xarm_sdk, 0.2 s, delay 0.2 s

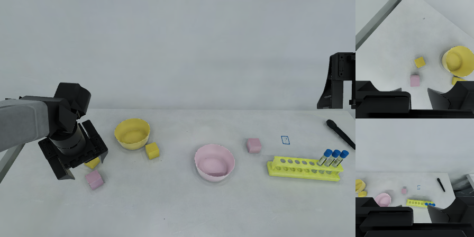R 338 -298 283, 74 0 -67, 0 -100 0, 73. L 311 283 90, 35 20 -92, 61 -79 6, 74. Camera -18 55 586, 72 -2 -69, -1 -100 1
right.set_servo_cartesian([338.4, -297.8, 282.7, 179.9, -48.1, 0.1])
right.set_gripper_position(843)
left.set_servo_cartesian([310.9, 282.5, 89.5, 176.5, -23.4, 38.7])
left.set_gripper_position(849)

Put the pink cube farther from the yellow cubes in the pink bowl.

right.set_servo_cartesian([338.3, -297.8, 282.7, 179.9, -48.1, 0.1])
left.set_servo_cartesian([310.0, 283.3, 86.0, 176.8, -22.9, 39.0])
